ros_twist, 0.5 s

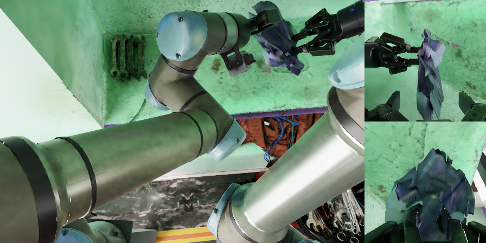R 565 -294 160, 2 71 -70, -100 3 0, 39. L 526 -157 255, 56 -59 -57, 2 70 -71, 87. Camera 73 1 759, 38 3 -93, 4 -100 -1

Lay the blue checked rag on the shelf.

right_twist: {linear: {x: 0.001, y: 0.000, z: 0.001}, angular: {x: 0.00, y: 0.00, z: 0.00}}
right_gripper: {position: 0.000}
left_twist: {linear: {x: 0.066, y: -0.067, z: -0.069}, angular: {x: 0.00, y: 0.00, z: 0.00}}
left_gripper: {position: 0.048}
